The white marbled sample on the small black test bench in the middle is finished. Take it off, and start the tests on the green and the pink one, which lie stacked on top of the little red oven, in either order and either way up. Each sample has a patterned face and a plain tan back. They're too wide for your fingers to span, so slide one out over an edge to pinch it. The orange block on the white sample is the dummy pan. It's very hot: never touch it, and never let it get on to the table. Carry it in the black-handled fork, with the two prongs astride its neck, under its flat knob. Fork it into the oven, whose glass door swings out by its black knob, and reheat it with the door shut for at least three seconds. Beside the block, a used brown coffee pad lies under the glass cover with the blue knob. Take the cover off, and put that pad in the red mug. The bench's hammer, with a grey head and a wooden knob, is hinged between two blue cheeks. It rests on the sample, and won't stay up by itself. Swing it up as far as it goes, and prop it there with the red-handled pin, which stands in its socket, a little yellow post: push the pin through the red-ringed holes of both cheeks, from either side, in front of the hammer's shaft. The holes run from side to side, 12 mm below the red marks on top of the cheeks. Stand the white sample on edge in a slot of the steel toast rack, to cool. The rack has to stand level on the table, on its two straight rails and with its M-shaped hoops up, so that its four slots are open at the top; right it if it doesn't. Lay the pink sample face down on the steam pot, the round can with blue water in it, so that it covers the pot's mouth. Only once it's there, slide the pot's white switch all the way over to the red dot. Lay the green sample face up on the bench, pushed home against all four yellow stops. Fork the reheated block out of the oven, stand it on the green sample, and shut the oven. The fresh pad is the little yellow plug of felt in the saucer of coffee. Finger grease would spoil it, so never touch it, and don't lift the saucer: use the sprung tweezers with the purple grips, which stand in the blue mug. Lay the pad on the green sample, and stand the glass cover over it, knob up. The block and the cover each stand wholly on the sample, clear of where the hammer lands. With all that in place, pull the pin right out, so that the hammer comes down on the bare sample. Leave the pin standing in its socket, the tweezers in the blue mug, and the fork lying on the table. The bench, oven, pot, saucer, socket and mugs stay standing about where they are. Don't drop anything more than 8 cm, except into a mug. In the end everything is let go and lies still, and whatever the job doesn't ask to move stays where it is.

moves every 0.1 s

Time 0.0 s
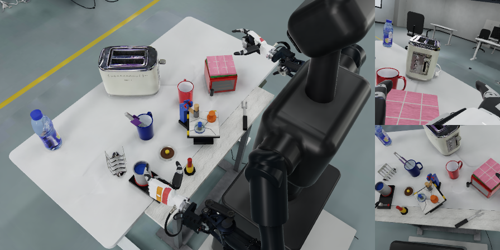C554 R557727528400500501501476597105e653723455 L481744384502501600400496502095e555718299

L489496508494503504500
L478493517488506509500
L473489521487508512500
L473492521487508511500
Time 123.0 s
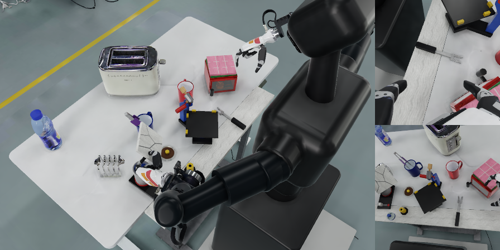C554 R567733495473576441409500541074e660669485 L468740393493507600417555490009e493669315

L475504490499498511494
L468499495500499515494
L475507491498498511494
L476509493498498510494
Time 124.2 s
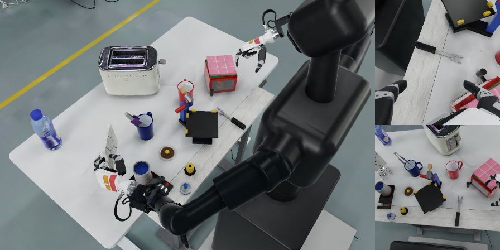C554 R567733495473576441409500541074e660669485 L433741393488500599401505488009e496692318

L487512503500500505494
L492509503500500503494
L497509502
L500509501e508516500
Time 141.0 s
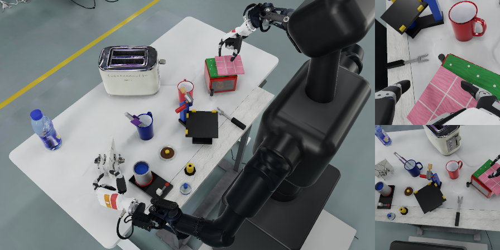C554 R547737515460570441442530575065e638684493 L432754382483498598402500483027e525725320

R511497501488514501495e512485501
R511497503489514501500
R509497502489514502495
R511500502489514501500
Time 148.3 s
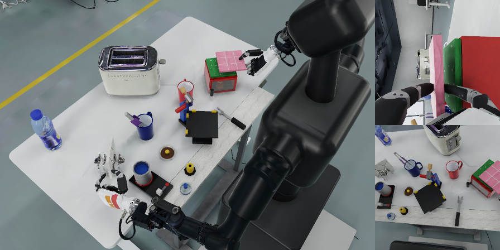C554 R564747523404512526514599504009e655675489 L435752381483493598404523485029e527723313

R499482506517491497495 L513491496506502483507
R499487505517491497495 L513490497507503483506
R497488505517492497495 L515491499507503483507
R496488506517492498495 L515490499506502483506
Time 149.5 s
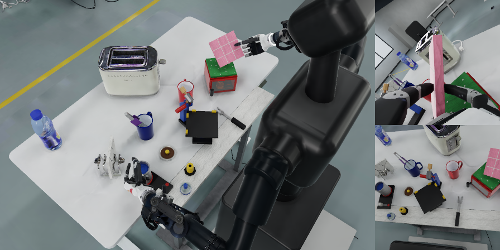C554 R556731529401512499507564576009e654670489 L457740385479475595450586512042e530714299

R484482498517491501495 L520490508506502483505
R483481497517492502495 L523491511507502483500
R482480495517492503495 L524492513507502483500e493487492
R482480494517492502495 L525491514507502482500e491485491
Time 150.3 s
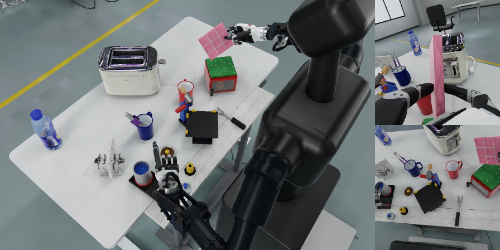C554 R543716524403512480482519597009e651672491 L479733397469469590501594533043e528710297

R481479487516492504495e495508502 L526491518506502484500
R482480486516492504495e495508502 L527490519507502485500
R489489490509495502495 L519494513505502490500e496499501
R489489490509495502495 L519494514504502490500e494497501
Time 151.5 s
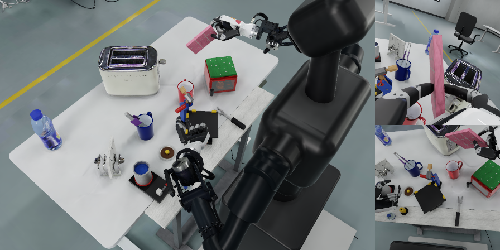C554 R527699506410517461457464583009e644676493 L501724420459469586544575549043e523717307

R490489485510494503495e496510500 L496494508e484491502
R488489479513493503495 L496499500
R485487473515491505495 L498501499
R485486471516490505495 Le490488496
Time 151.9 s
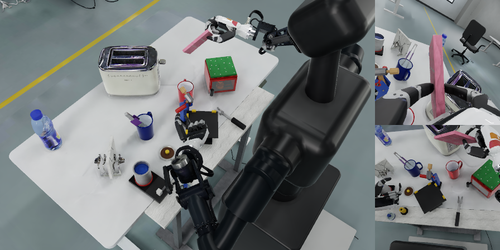C554 R522695497414522454450447569009e641679493 L501723421459468585544575549043e520714307

R486488471516491505495 Le487485495
R486488471516491506495e489511501 L495499498
R487491469516490505495e489513500 L497499499
R489494471515491505495
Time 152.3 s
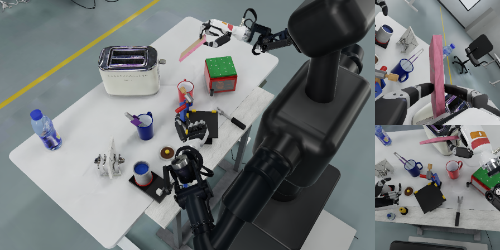C554 R517691484419528449447429546009e636682494 L500723421459468585544576549043e516711306

R489496470515491505495 Le487484497
R489495469515491505495 Le484481496
R490497469516490505495e486512499 L495499499499500503500
R490498469516490505495e487514498 L498499500
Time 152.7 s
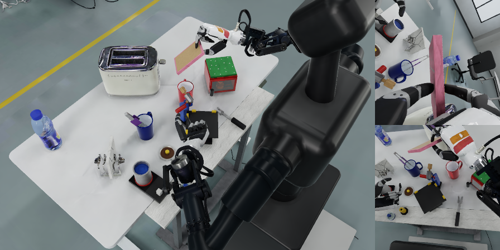C554 R513691471424536445447417519009e630685494 L501723421459468586544576549043e513706305

R491502471514491505495 L498500499
R492503470515491505495 Le491488499
R492505470516491505495 Le490487499
R492506470516490505495e484512496 L496499499
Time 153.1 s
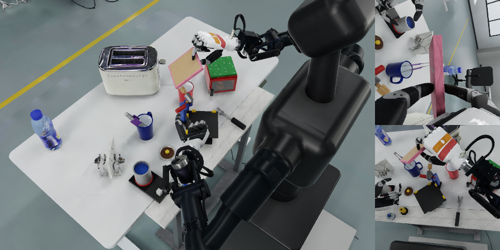C554 R510694459429544445452413492009e623687493 L501723421459468586544576549043e511704305

R492509471516490504495e483515494 L498500500
R492511474515491504495
R493514476514492504495 Le494492500
R494512479512493504495 Le493491500
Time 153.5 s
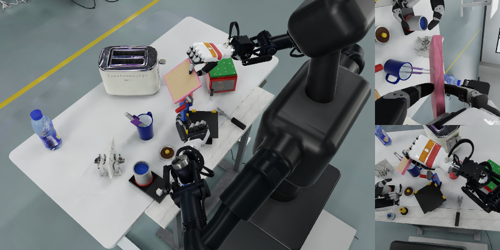C554 R507700449434553447459415467009e617691491 L501724421459469586544575549043e510702305

R495510484509494503495e488510494 L496498500
R496508488508495503495e491512494 L498499500
R497509492505497502495
R498508493504497501495
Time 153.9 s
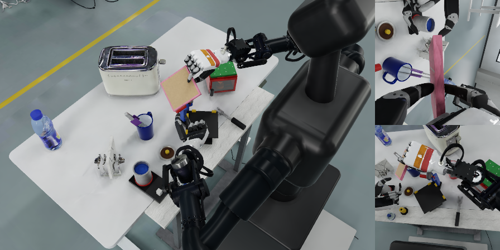C554 R506704444435556449464418455009e613694490 L500723421459468586544576549043e509701305

R498506494504498501495
R498504495503498501495
R498502496502498501495e497508495 Le496493500
R498503496503498501495e497509495 Le495493500
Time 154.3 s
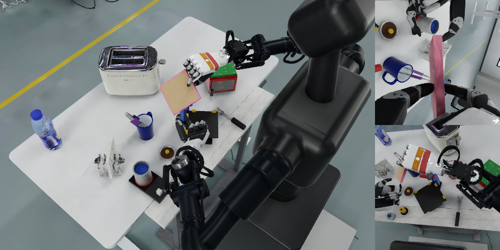C554 R505706442436558450467420450009e612696489 L501724421459469586544576548044e508700305

R498504496502499501495 L497498500
R499504496502499501495
R500502497
hold
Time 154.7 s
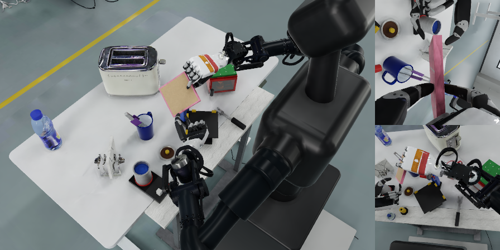C554 R505707441436559450468421447009e611697488 L500723421459468586543576548044e508700305

hold
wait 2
L498499506501501499500
L497498513502503498500
L496496515501502498500
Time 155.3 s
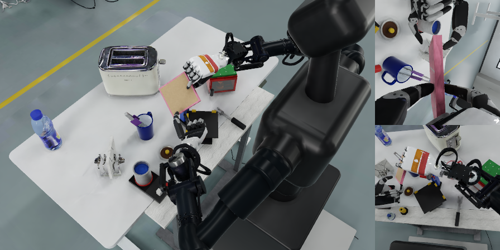C554 R505707441436559450468421447009e611697488 L499723424460468586546575548044e507701307

L496495513
L497495511
L499497507
L499498505e494495505
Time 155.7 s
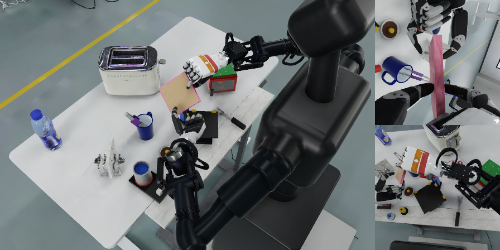C554 R505707441436559450468421447009e611697488 L498722427461469586547574548044e505702311

L499498505e493494505
L495495506
L496496506
L498498506
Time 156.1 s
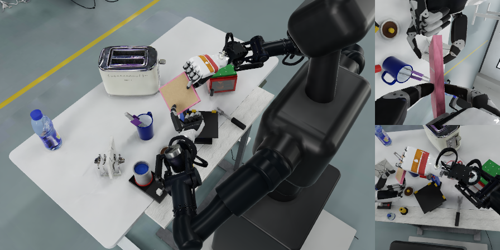C554 R505707441436559450468421447009e611697488 L497721429461468586546574548044e503701312

L499498505
L500499502500500500460
L501500501500500500460e497496501
L501501500500500500479e497496501
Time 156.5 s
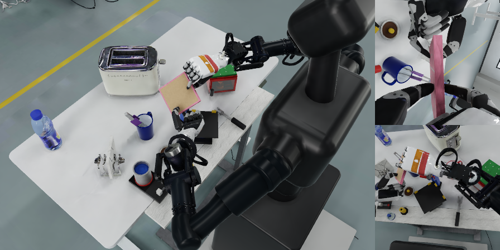C554 R505708441436559450468421447009e611697488 L497721430460468586546574549009e502701313

L500499500500500500494
L500499500500500500494
L500499500500500500494
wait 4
R499500500500500500533
R499500500500500500533
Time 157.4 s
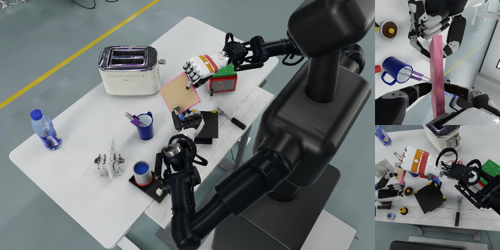C554 R505707441436559450468421448021e611697488 L497721430460469586546574548009e502700313

R500500500500500500519
R500500500500500500506
hold
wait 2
R508493506
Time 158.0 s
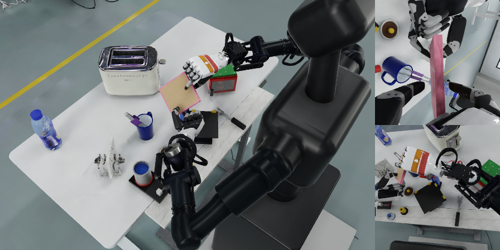C554 R505707441436559450468421448031e612697488 L497721430460468586546574549009e502700313

R515485512
R519483515
R519485514
R511492508
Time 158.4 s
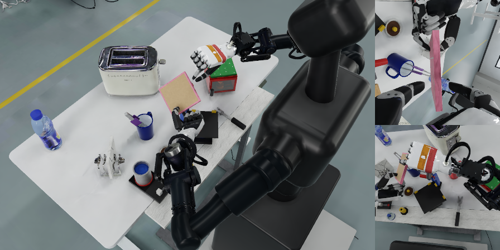C554 R512700447436559450468421448031e618693491 L497721430460468586546574549009e502700313

R504499503
R502502499
R501502499
hold
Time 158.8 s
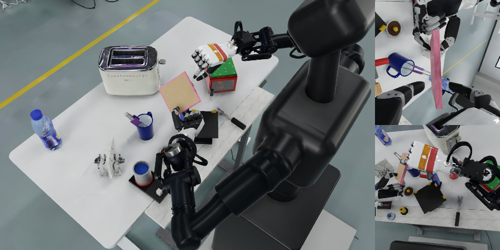C554 R512700447436559450468421448031e620692491 L497721430460468586546574549009e502700313

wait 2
R508505510497503496500 L493507489496498502494
R514509520494507492500 L485513477491495504494
R515509521494508492500 L483515475489494505494
R516509519494507492500 L484515474489495505494
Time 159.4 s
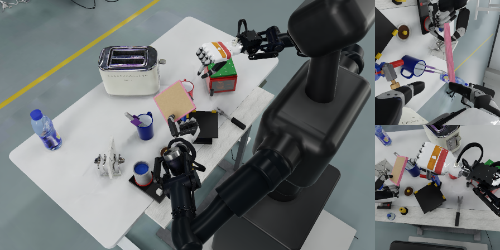C554 R517703453438561451457421457031e627691492 L492725423457476587539582542009e503695308

R517510521493508491500 L483516472489494505494
R515509521494508491500 L483515474490494504494
R515509520494507491500 L485515474490495504494e500477489
R516509522494508491500 L483515472489494505494e500476490
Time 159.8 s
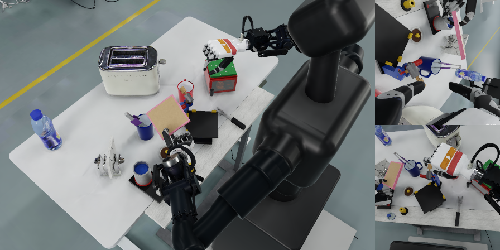C554 R524706462440564452442424470031e635688492 L486731412451486586531589532009e503688303

R515509520495507492500 L481510475490494506494
R516509520494507492500 L483512475490495505494
R517510521493508491500 L483516472489494504494
R515510520494508492500 L484515474489494504494
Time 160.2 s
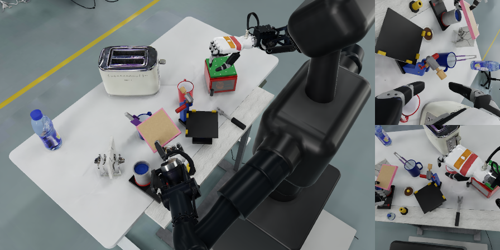C554 R530710471443567452431430484031e643684492 L478736402445495583522595521009e504682300

R515509520494508492500 L485514474489495504494
R517509522493508491500 L484515473489495505494
R515508520494507492500 L484514474490495504494
R515509520495507492500 L484514474490494504494e499488499
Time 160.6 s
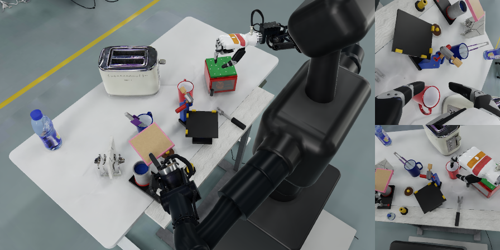C554 R536713479446569452422437498031e649680491 L473743392439504579516598508009e505678299

R517510522494508491500 L482516472489493505494e498489500
R515509520494508492500 L480508478491495506494
R516509522493508491500 L483513480492495505494
R519511526492509489500 L485520478491495504494
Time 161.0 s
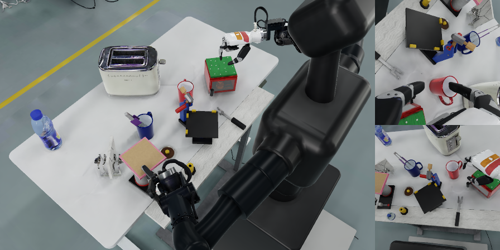C554 R543717488450571451415449514031e653676489 L466748382432509573509600495009e504677299

R514508520495507492500 L491516485494497502494
R514507519495507493500 L497514494
R515508520494508492500 L500516498
R515509521495507492500 L500516499
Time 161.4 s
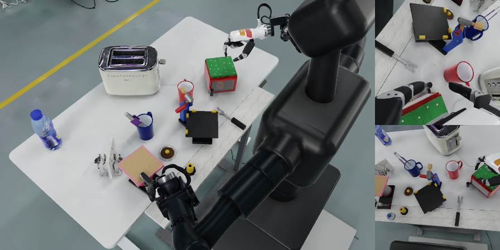C554 R549720496452572450412461527031e655672488 L464754379431511572507599492009e504679300

R508505511497504496500 L500509500e496501505
R506503509498503497500 L500504500e496496504
R507504509497504496500 L495495502
R508504510497504496500 L496497500
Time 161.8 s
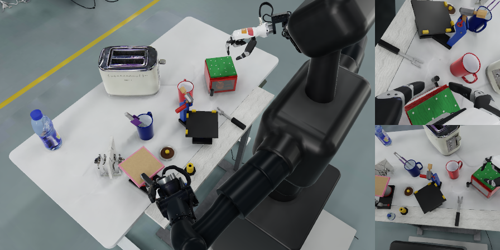C554 R552722500454573449412467533031e656671488 L465756380431511572508599492009e503679301

R506503508498503497500 L499501498
R505503507498502498500e502503499 L499501499
R504503506498502498500
R504503505498502498500
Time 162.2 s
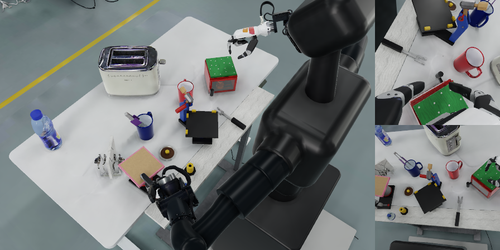C554 R554723502455573449412471537031e657671488 L464756380431511572508599492009e503679301

R504502505499502498500
R504502505499502498500
R503501504 Le497495503
R501501502 Le497495503
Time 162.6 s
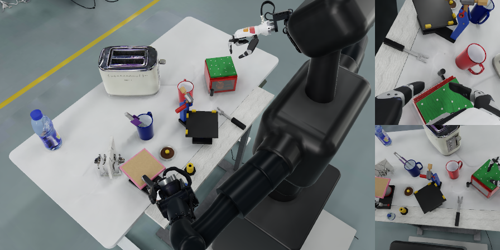C554 R555724504455573449412473539031e657671488 L465757379431512572509599491009e503679301

L495494502
L497496501
hold
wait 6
L500503500501500499494
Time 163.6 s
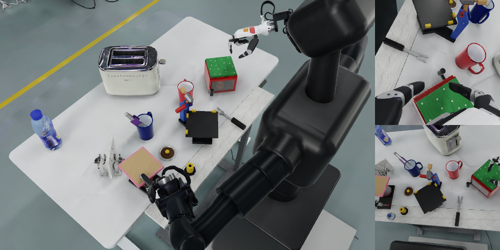C554 R555724504455573449412473539032e657671488 L464756379431511572508599492009e502678302

L500506499502501497494
L500506499502501498494
L500506499
L501506500
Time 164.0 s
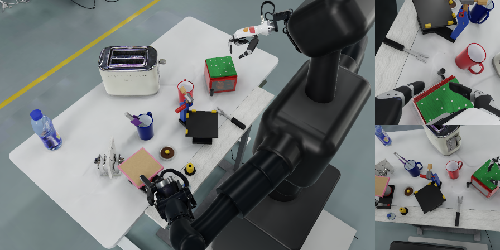C554 R555724504455573449412473539032e657671488 L464757379432511572509599494009e502678302

L501507500
L501507501
L502505501500500499528
L502503500500500499528
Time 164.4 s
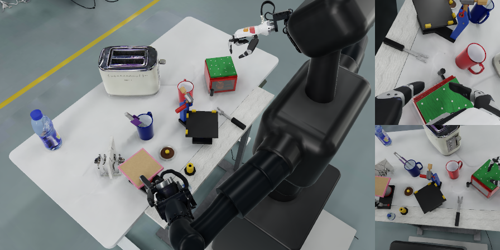C554 R555724504455573449412473539032e657671488 L464759379432511572509599494019e502679302

L500500500500500500517
L500500500500500500505
hold
hold
L511500489500501500500
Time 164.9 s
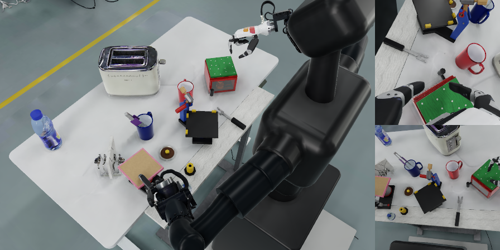C554 R555724504455573449412473539032e657671488 L464758379432510573509599495027e503679302

L521499478499502501500
L519502477
L510503485497507504500
L505503491496514508500
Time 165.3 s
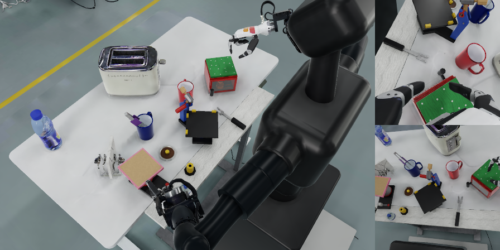C554 R555724504455573449412473539032e657671488 L470759373439509578503600491027e505674298

L503504492495515509509
L502504493495514509509
L502504494496514509514
L502504494496515509512
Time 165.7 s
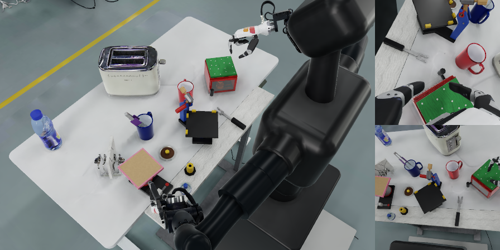C554 R555724504455573449412473539032e657671488 L471760371457507590487598486038e505673298

L502504494495515509514
L502504494495515509511
L502503494495515509514
L501503494495515509512
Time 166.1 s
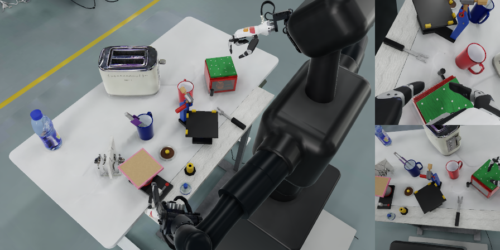C554 R555724504455573449412473539032e657671488 L473761369478509597470594484053e506672298

L501503495496515509514
L501504495496515509511
L502504494495515509508
L502503495495515510505
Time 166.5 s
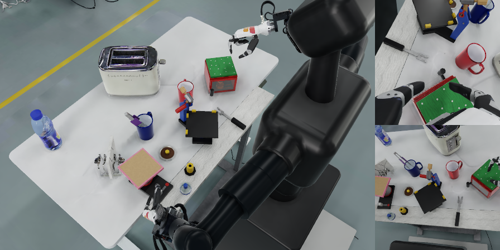C554 R555724504455573449412473539032e657671488 L474763367499514599453588487062e505672298

L502503495496515509500
L501503495496515509500
L501503494495515509500
L502503495496515509500
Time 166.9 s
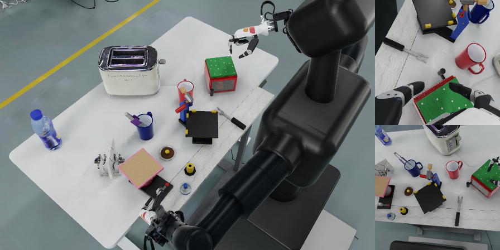C554 R555724504455573449412473539032e657671488 L475764365519522596440580494062e505672298

L501503495496515510500
L502504495495515510500
L502503496496515509500
L502503496496515509500
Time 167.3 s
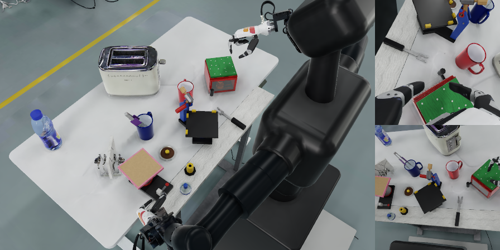C554 R555724504455573449412473539032e657671488 L475765363537532587428570505062e505672298

L505506502496513508500
L508508508497511506500
L511509516499506503500
L512508519
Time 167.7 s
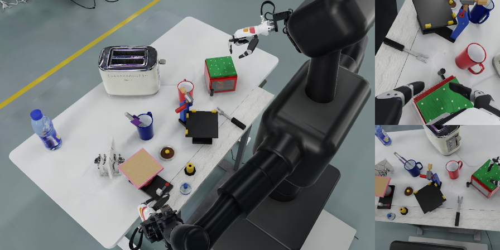C554 R555724504455573449412473539032e657671488 L478768366544538581424564511062e504674299

L511506516
L510504512
L509502511
L509501511
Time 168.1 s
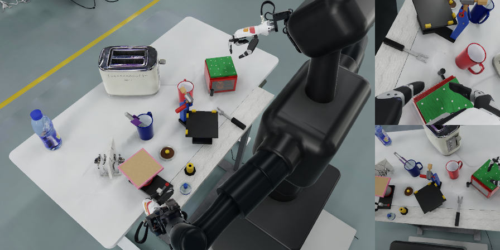C554 R555724504455573449412473539032e657671488 L481769371544538581424564511062e503676300

L507501507
L506501506
L506501506
L507500507
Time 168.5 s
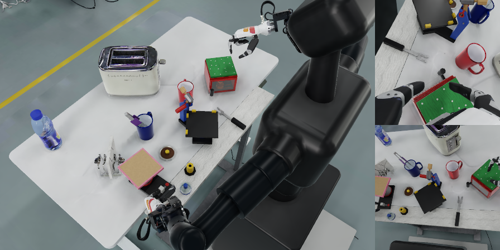C554 R555724504455573449412473539032e657671488 L483769373544538581424564511062e503677301

L507500506
L506501506e502505498
L506501506e502506498
L507503501
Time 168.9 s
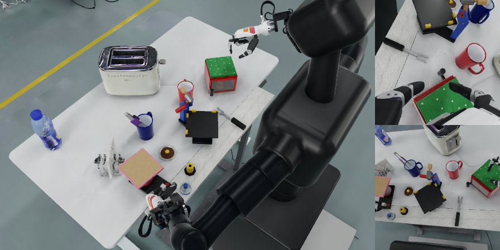C554 R555724504455573449412473539032e657671488 L484769375544538582424564511062e503678301

L505502500
L503501501
L503501501
L502501501
L502501500
L502501500
L502501500
L502501500
L502501500
L502501501
hold
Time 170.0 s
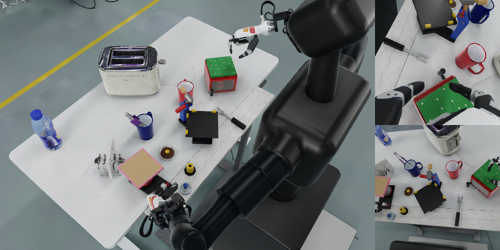C554 R555724504455573449412473539032e657671488 L485769376544538581424564512063e503679301

hold
L502500501
L503500503
L504500505
